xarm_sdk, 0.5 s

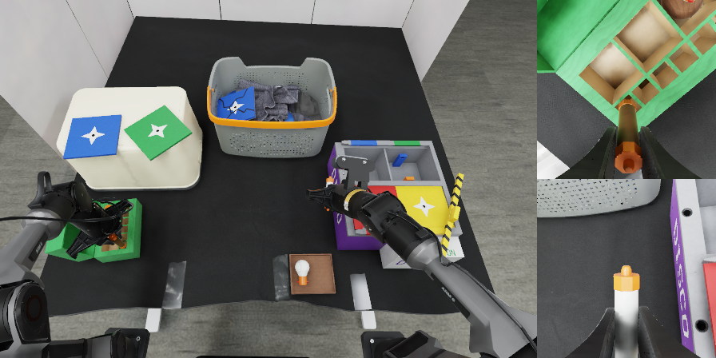R 337 -166 205, 60 18 -78, 2 -98 -21, 15. L 250 361 111, -1 1 -100, 81 -59 -1, 15. Camera -4 -7 857, 50 -2 -87, 1 -100 2
right.set_servo_cartesian([336.5, -165.7, 205.1, -164.7, -36.0, -8.1])
right.set_gripper_position(124)
left.set_servo_cartesian([249.8, 360.7, 111.2, -179.5, 0.0, 53.8])
left.set_gripper_position(129)

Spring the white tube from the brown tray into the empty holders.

right.set_servo_cartesian([438.9, -260.7, 268.2, -174.0, -45.9, -4.2])
right.set_gripper_position(0)
left.set_servo_cartesian([249.9, 360.1, 104.2, -179.7, -0.4, 53.8])
left.set_gripper_position(0)
